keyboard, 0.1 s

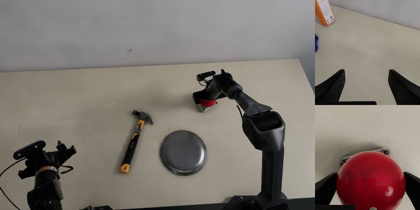R 228 917 541, -6 97 24, 96 0 26, 99. L -353 711 227, -38 59 71, 88 0 47, 67. Camera 956, 0 88 48, 100 0 0

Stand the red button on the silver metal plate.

R> x3
